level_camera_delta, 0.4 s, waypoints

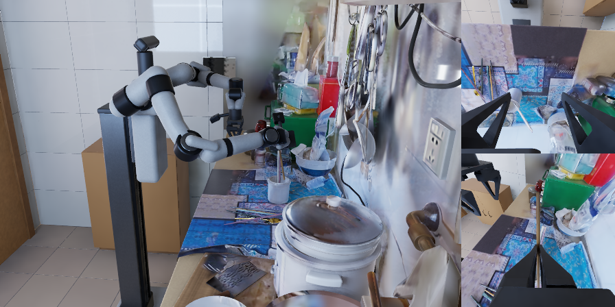R 196 512 1521, -2 45 89, 99 -12 8, 5. L 21 535 1662, 1 100 0, 8 0 100, 89. Camera 765, 0 34 94, 100 0 0

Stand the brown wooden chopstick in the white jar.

R515497514520519512495 L501500502500500500499
